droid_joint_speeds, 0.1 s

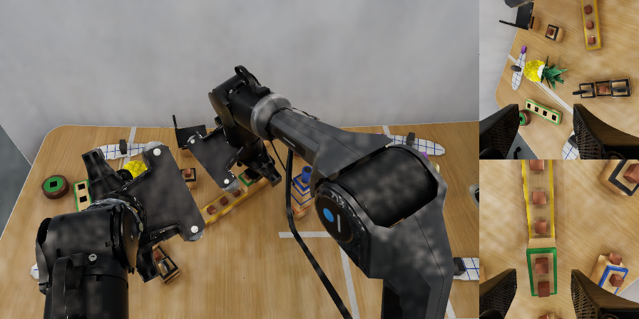R joints 30 114 -86 -11 62 -91, 370 28 81, 17 -8 -98, 79 61 9, 50. L joints 10 39 -39 -2 53 74, 206 191 210, 59 11 -80, -69 -43 -58, 49. Camera -51 43 661, 60 0 -80, 0 -100 0

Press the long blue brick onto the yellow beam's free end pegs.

[-0.52, -0.85, 0.40, 0.38, -0.19, 0.05, 0.49, -0.42, 0.66, -0.45, 0.35, -0.03, 0.25, 0.34]
